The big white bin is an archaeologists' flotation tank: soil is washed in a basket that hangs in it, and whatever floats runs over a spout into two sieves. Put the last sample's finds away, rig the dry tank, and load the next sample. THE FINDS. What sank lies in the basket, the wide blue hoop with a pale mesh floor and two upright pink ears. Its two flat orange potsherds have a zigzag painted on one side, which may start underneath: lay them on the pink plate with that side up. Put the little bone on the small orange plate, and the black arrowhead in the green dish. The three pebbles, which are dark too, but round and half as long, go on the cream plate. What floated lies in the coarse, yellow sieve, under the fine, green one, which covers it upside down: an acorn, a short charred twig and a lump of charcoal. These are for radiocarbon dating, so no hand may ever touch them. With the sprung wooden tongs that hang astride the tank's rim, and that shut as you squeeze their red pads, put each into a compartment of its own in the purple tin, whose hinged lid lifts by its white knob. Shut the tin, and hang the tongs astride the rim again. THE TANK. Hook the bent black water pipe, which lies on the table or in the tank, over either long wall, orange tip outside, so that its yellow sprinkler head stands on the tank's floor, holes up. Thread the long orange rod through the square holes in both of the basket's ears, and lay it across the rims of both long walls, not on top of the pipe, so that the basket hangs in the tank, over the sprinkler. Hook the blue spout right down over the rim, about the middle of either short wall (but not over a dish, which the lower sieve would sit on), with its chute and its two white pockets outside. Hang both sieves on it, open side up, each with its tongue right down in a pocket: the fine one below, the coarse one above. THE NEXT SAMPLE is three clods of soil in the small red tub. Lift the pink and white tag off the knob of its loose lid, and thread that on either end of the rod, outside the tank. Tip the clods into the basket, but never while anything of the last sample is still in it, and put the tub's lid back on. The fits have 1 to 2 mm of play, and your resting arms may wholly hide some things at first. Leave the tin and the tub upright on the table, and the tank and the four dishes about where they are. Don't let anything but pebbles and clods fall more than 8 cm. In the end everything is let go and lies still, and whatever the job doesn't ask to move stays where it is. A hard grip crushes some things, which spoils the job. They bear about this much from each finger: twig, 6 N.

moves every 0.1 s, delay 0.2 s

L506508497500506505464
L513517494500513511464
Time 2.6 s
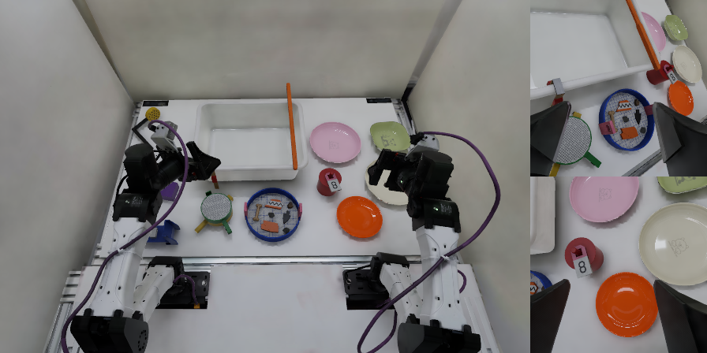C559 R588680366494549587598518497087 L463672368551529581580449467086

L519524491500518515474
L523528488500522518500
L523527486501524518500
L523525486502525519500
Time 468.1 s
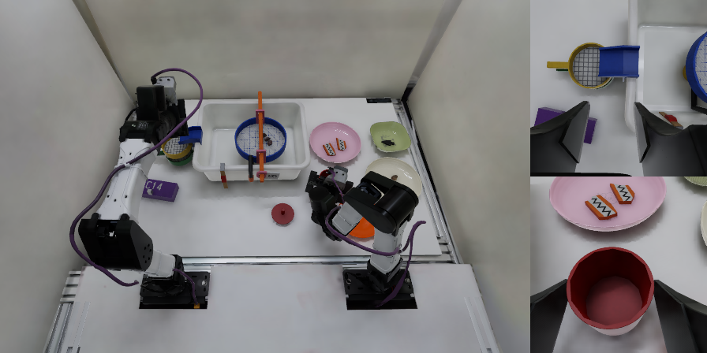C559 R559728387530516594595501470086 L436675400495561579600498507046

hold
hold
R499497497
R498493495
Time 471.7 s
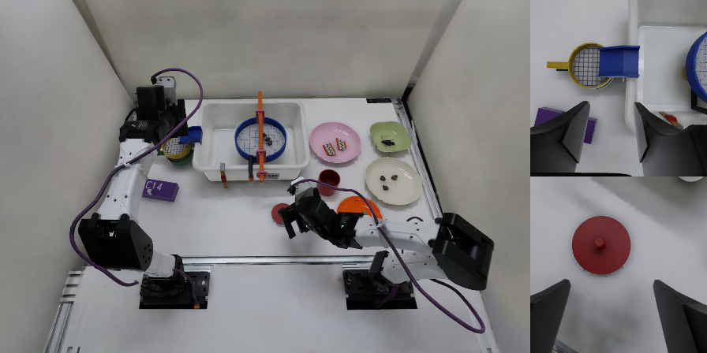C559 R526725351457563565581496558087 L436675400495561579600498507046

R481491514502496505500
R481492514502496504500
R482491513502496505500
R484488512503497505500
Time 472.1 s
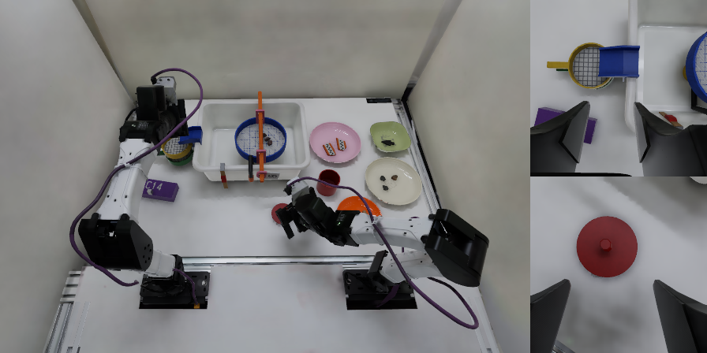C559 R524726351455565561579497562087 L436675400495561579600498507046

R485486512503498505500
R487486512503499505500
R488486512503499505500
R489488511503499504500
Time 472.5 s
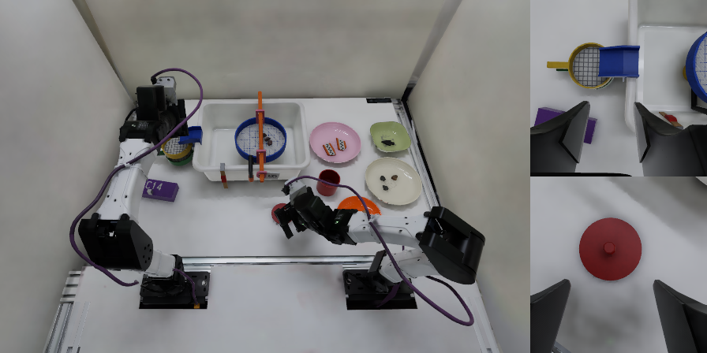C559 R523727351453565559577498564087 L436675400495561579600498507046

R490488511504499504500
R490489509503500504500
R493492507503500503500
R496496504
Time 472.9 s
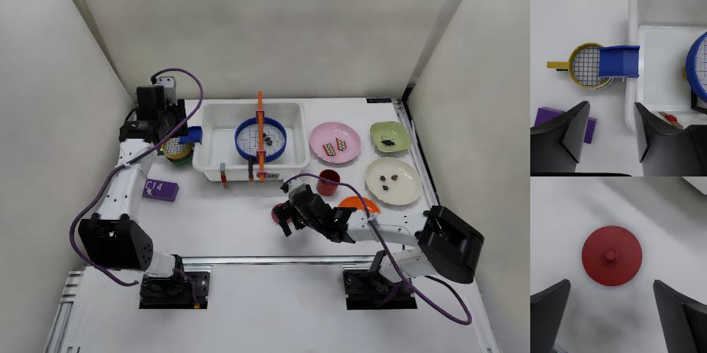C559 R522725353451564560577499564087 L436675400495561579600498507046

hold
hold
hold
hold
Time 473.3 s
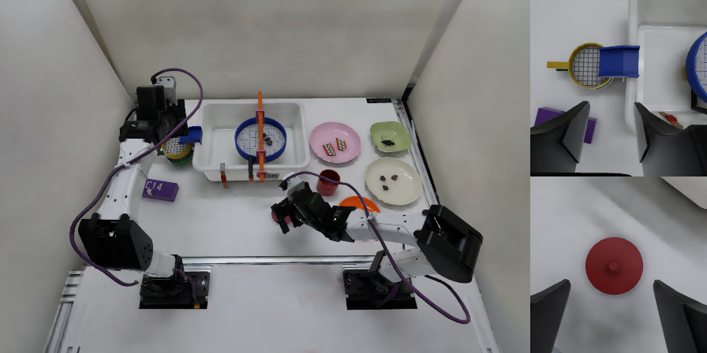C559 R520724354450561561577499564087 L436675400495561579600498507046

hold
R502501499
R502501499
R502501499
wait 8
R499507504499500500460
R496513507499500500460
R494517509500500500460
R492517508500499500485
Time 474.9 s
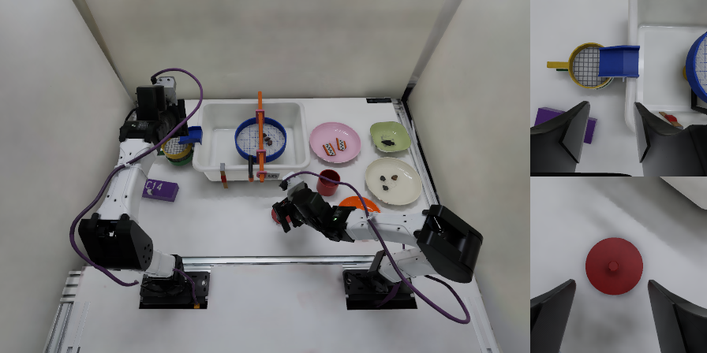C559 R520724355450561561577499564062 L436675400495561579600498507046

R491512506501498501491
R491508506
R492508506
R492509505
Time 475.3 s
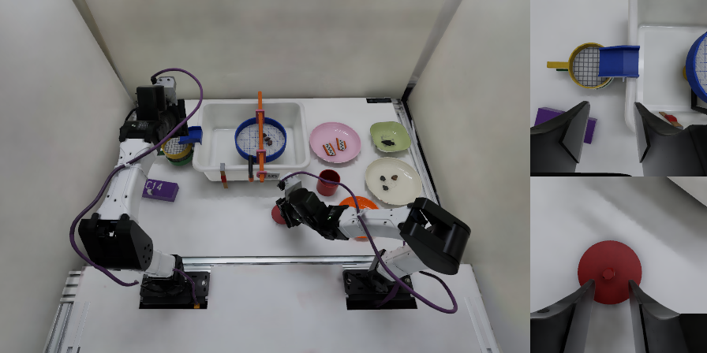C559 R519729357452563561578498563035 L436675400495561579600498507046

R493509505
R493507504
R494505503
R494503501
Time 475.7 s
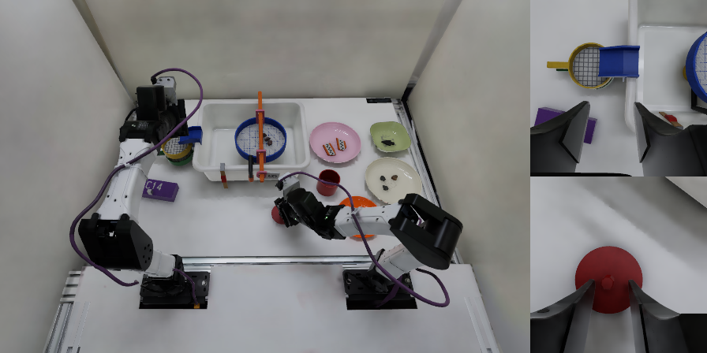C559 R518731358452562562578498563035 L436675400495561579600498507046

R495502500
R495502500
R496503499
R496503499
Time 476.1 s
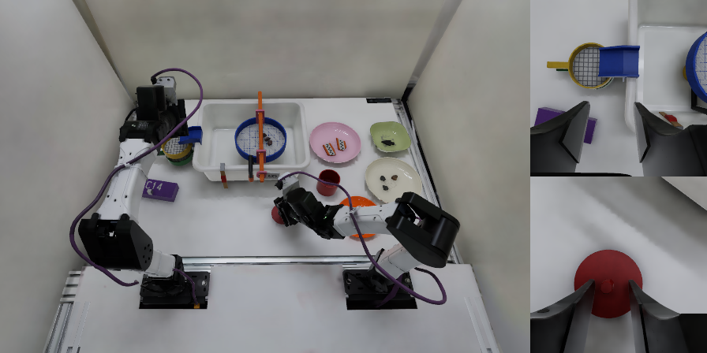C559 R517731359452562562578498563035 L436675400495561579600498507046

R497502499
R498501499
hold
hold
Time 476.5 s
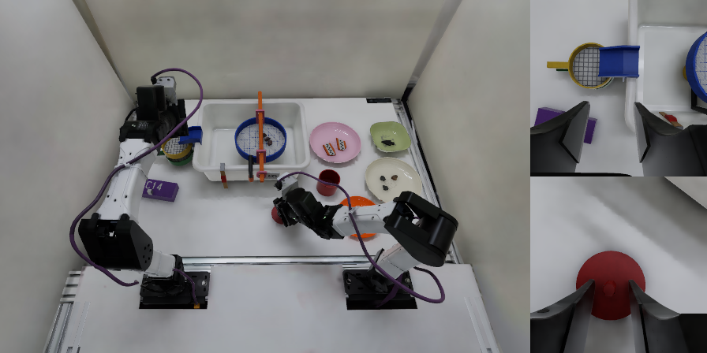C559 R517732359450562561577499564035 L436675400495561579600498507046

hold
hold
R501502500
R501502500
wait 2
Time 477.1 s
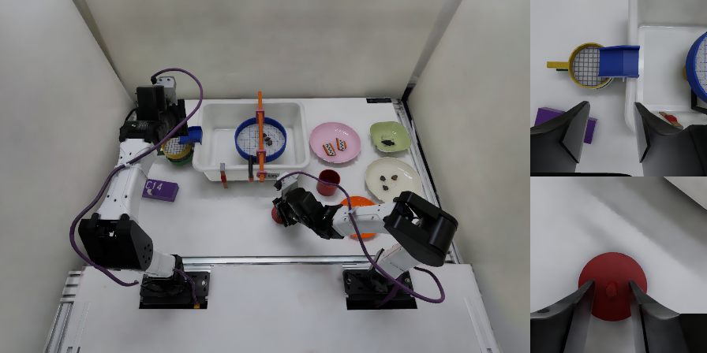C559 R516732359450561561576499565035 L436675400495561579600498507046

hold
hold
R501500500500501500466
R501500500500501500466
R501500500500501500479
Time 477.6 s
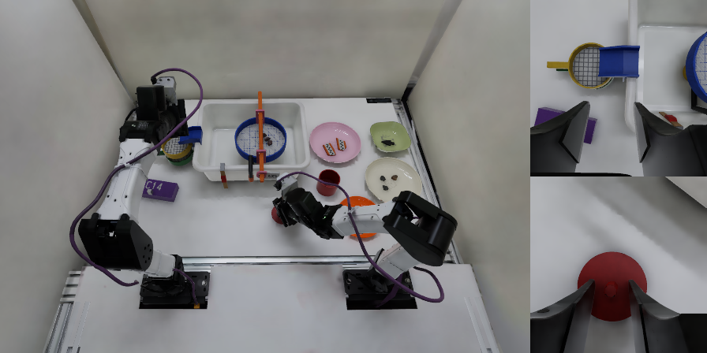C559 R516732359450561561576499564028 L436675400495561579600498507046

R501500500500501500489
R501500500500501500489
R501500500500501500489
R501494499
R502488499500500500490
R519473499500503500490
R536459500500507500490
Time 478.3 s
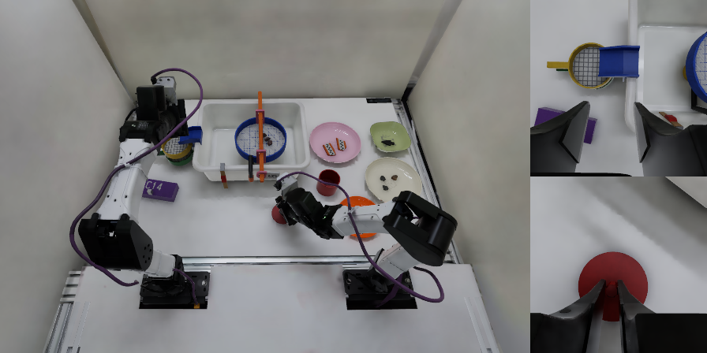C559 R516732359450562561576499564012 L436675400495561579600498507046

R549450500501511501490
R558454497500513500490
R558472494498513497490
R556485495495513494490
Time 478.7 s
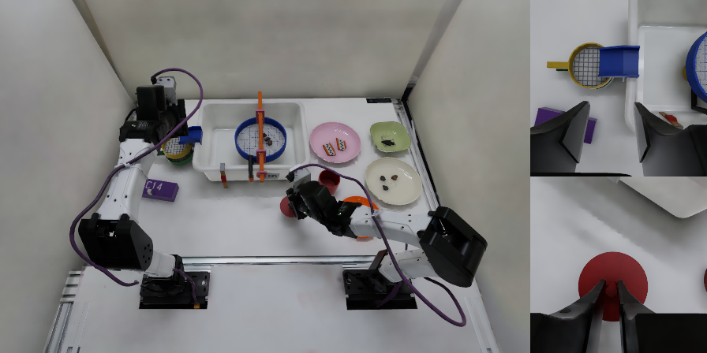C559 R525718361452557566581500559012 L436675400495561579600498507046

R550492496495513494490
R546493504494512494490
R541487513496512496490
R532485516498510498490
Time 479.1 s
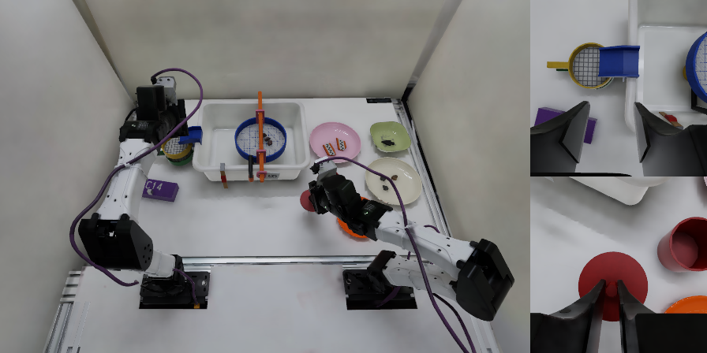C559 R541711361462558572588499547012 L436675400495561579600498507046

R521484524499506500490
R514486530500503501490
R509488531500501501490
R506488536
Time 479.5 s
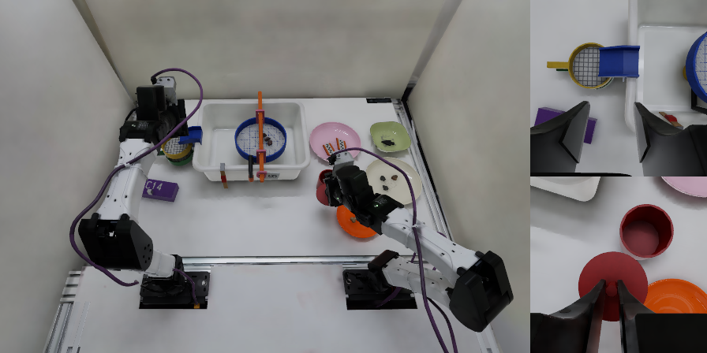C559 R553710367475562575594498533012 L436675400495561579600498507046

R500486537503497502490
R495483533505496503490
R494484532506496503490
R494485529506496504490
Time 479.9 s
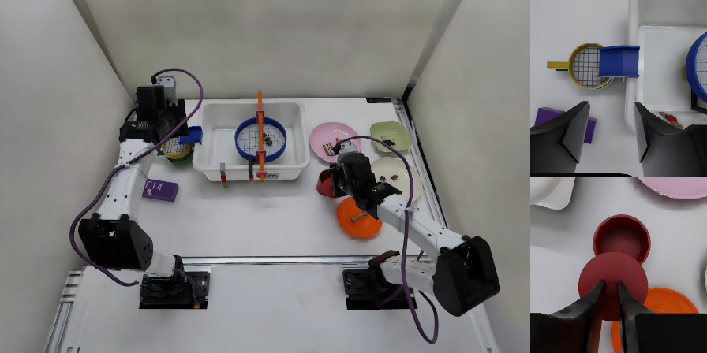C559 R558713376480566572596498528012 L436675400495561579600498507046

R493484525506496503490
R493485524506496503490
R493484521506496503490
R493487519506496503490
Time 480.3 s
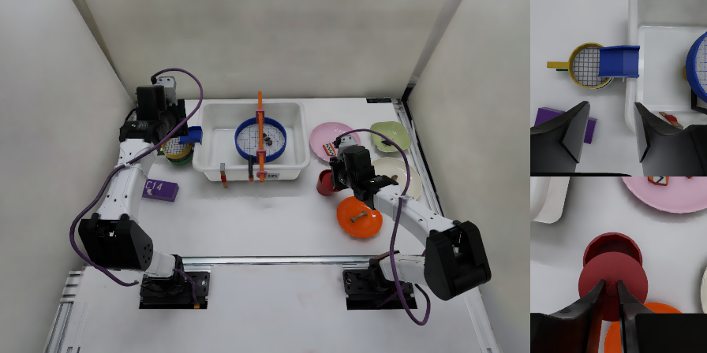C559 R559714381480566572596498528012 L436675400495561579600498507046

R493489517506497503490
R492487514506497503490
R492490512505497503490
R493493509505497502490
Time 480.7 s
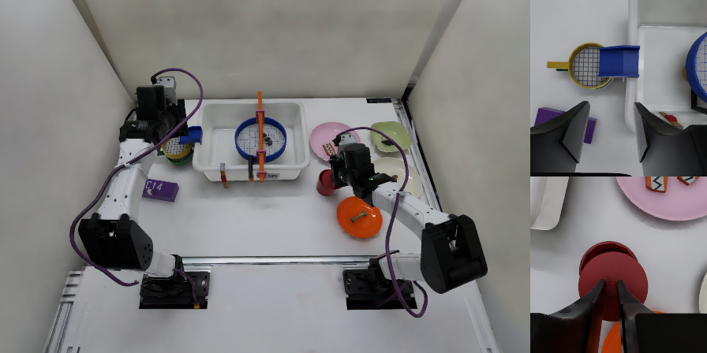C559 R559715384480565573596498528012 L436675400495561579600498507046

R494497508504497502490
R495499506504497502490
R495500504503497501490
R496500502501497501490
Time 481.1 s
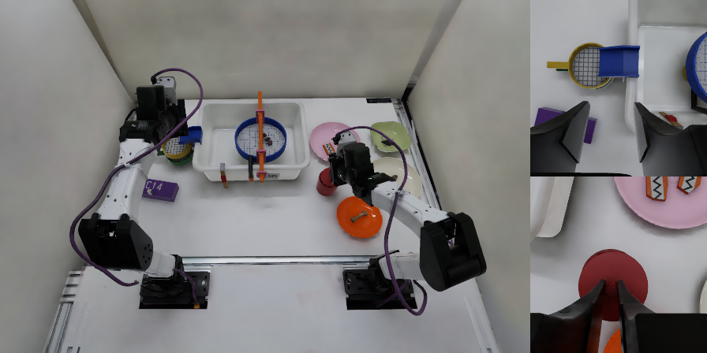C559 R559714386479563575596499529012 L436675400495561579600498507046

R496499502501497501490
R496498502501497501490
R496497502502497501490
R497498502
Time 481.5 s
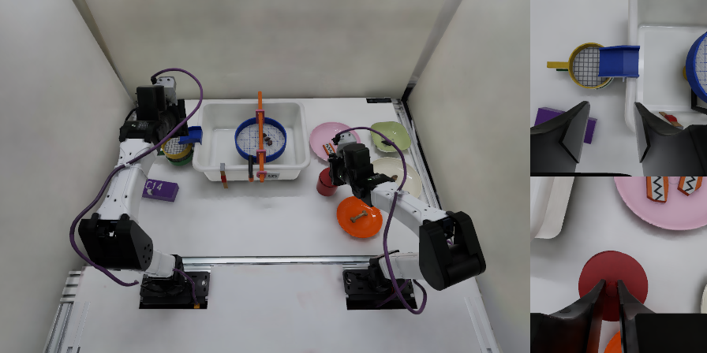C559 R558715386478563575596499529012 L436675400495561579600498507046

R498498502
hold
hold
hold
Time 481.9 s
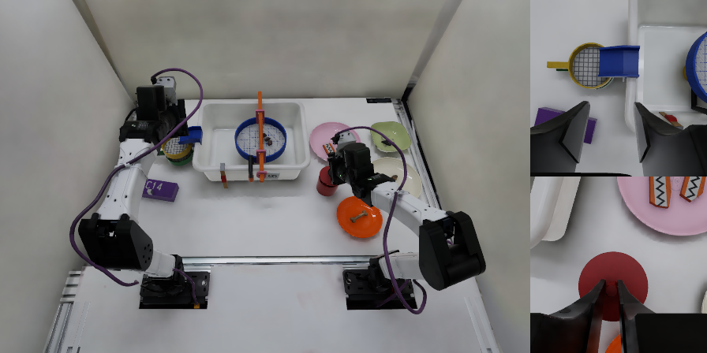C559 R558714387476561575595499531012 L436675400495561579600498507046

hold
R500504499
R500507499
R500510499
R500510500
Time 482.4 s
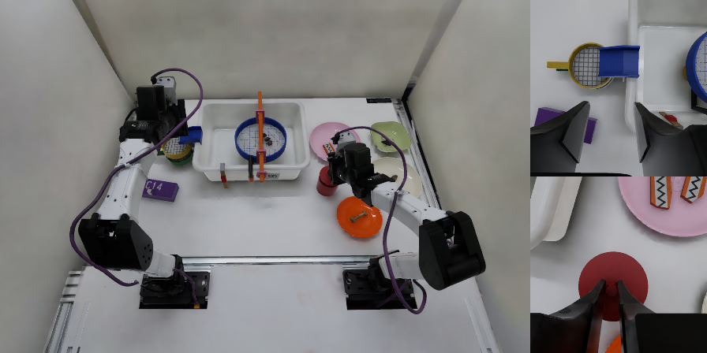C559 R558714387475561575595499531012 L436675400495561579600498507046

R500506501
R500505501
R500503501
hold
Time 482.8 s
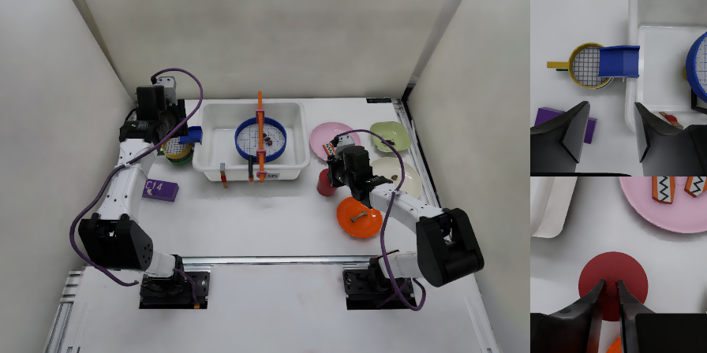C559 R558718387476562575595499532012 L436675400495561579600498507046

hold
hold
hold
R501502499
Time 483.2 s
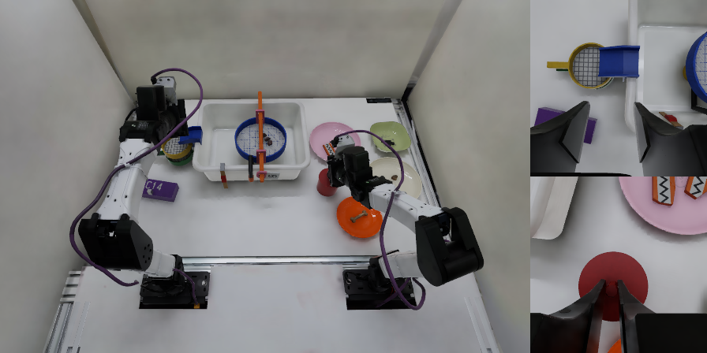C559 R557718387475561575595499532012 L436675400495561579600498507046

R501502499
R501502499
R501502499
R500502499
R500502499
R500502499
R500502499
R500502499
R500502498
R500502498
R501502498
R501501499
R501502499
R500502498
R500501499
R500501499
R501501499
hold
R500501499
R500501499
R500501499499501500534
R500501499499501500534
R500501499500500500530
R500496501
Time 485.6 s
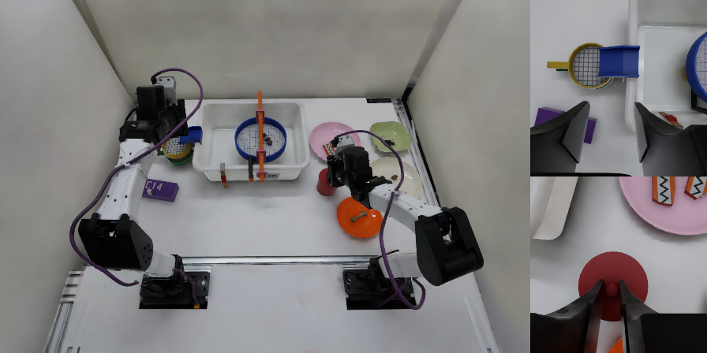C559 R558718387475561575595499532029 L436675400495561579600498507046

R500494503
R499494503
R499494503
R500488500
R500483498503500501500
R501478495503500500500
R502478493
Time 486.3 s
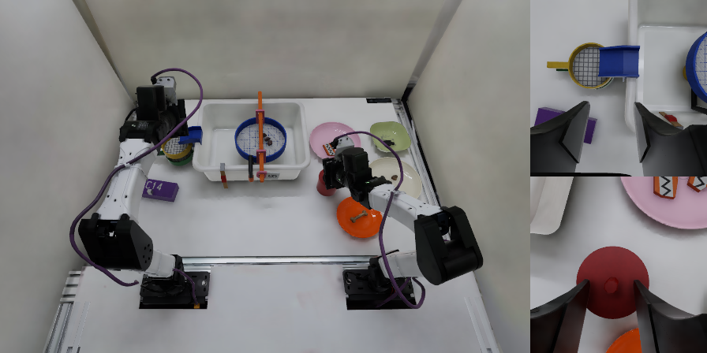C559 R558719386476562574595500531045 L436675400495561579600498507046

R507475495501501499500
R511471498500502499500
R521459504502505499500
R530447509503507500500
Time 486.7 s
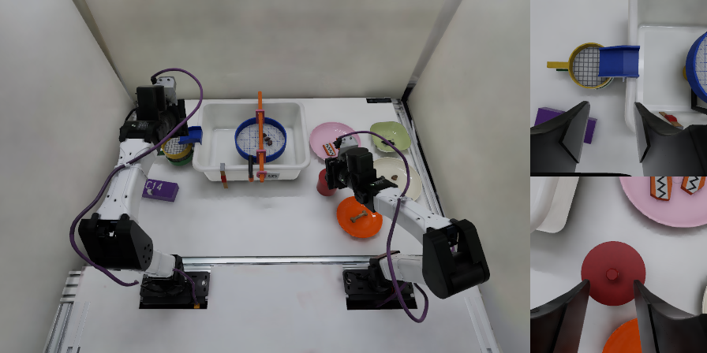C559 R559714383475561575595500531045 L436675400495561579600498507046

R538440511505510500500
R543438510505511500500
R533453506504509500500
R522466502502505500500
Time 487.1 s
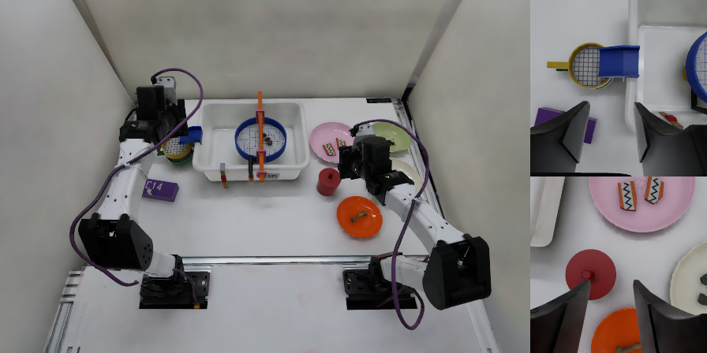C559 R569701387484558580598499520045 L436675400495561579600498507046

R508482499
R501488499
R499487501
R498485503502498499500
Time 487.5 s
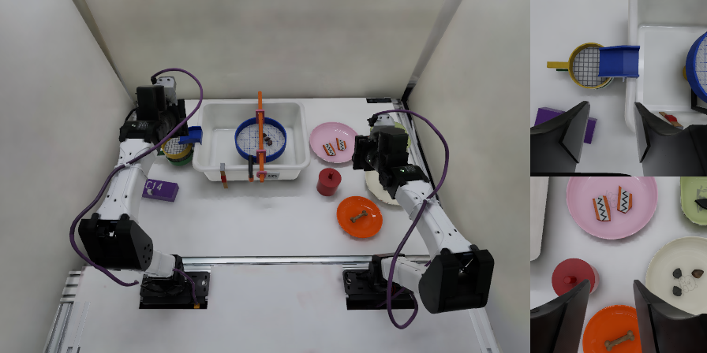C559 R577693388491557582599500511045 L436675400495561579600498507046

R498484504503498499500
R498484504503498499500
R499486504503499499500
R499493502
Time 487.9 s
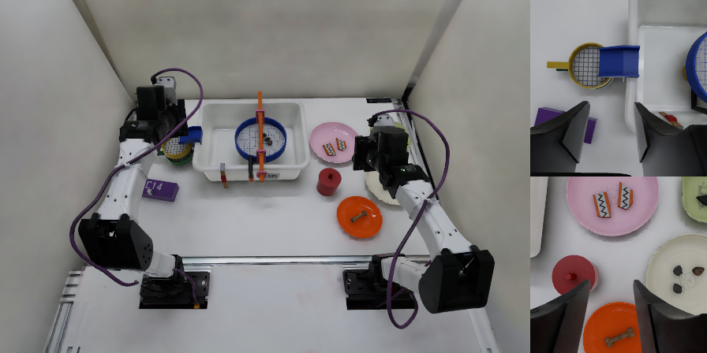C559 R577693387491557581599500512045 L436675400495561579600498507046

hold
hold
hold
hold
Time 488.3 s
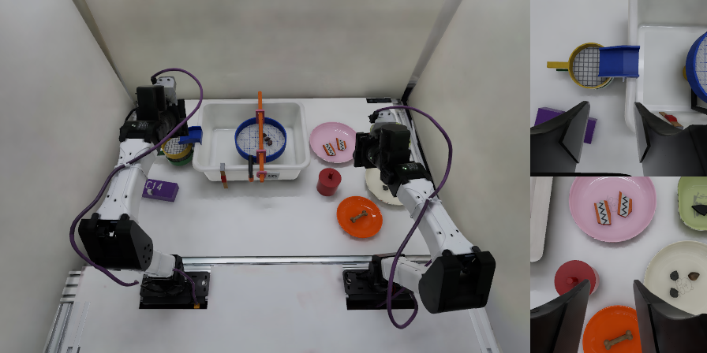C559 R577690388490556583599499512045 L436675400495561579600498507046

hold
hold
hold
hold
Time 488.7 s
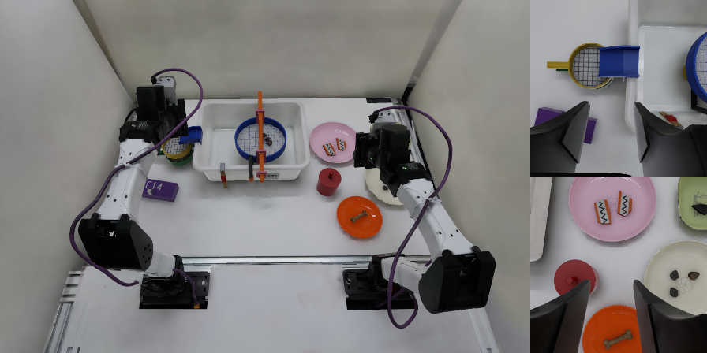C559 R577690388491556583599499512045 L436675400495561579600498507046

hold
hold
hold
hold
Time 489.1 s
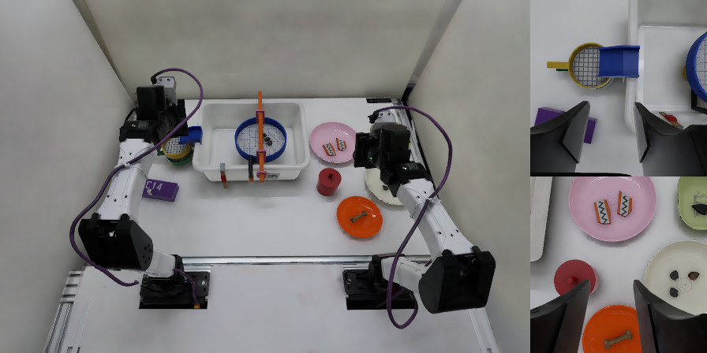C559 R577690388491556583599499512045 L436675400495561579600498507046

hold
hold
hold
hold
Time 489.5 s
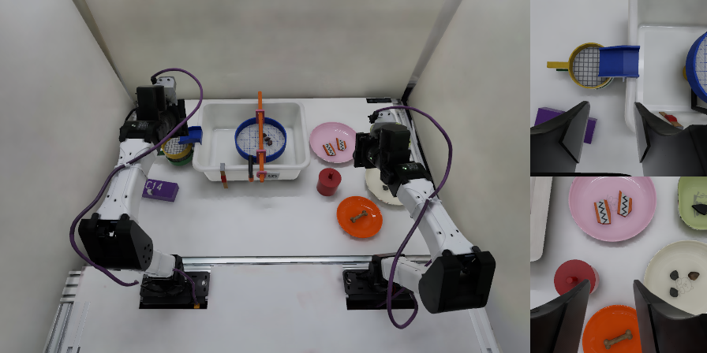C559 R577690388491556583599499512045 L436675400495561579600498507046

done
